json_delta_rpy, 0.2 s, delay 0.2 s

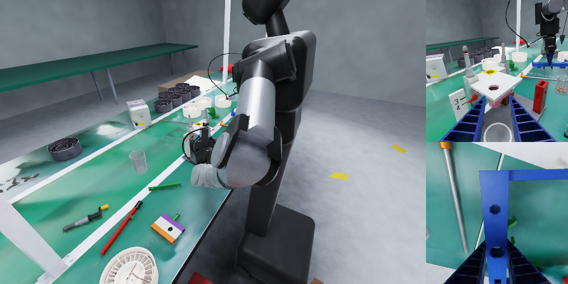R 241 -376 72, -6 3 -100, 32 -95 -5, 28. L 238 149 180, 57 -82 2, -82 -57 -4, 36. Camera -163 769 644, 41 -72 -56, -87 -50 0

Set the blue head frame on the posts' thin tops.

{"right": {"position": {"x": 3.2, "y": 21.3, "z": 22.7}, "rotation": {"roll": 2.9, "pitch": 5.9, "yaw": -3.8}, "grip": 0.00}, "left": {"position": {"x": 10.7, "y": -9.3, "z": 41.7}, "rotation": {"roll": -1.5, "pitch": -1.1, "yaw": -5.1}, "grip": 0.38}}
